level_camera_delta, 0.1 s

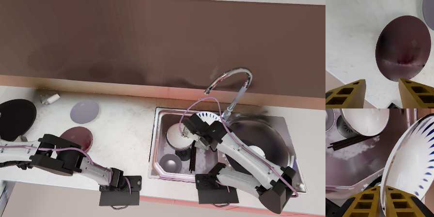R 190 777 343, 17 89 43, 32 -46 83, 4. L -538 775 260, 8 91 40, 62 -36 70, 40. Camera 1145, 0 84 54, 100 1 0

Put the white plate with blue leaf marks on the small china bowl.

R545474492507516493496 L500500500500500500499
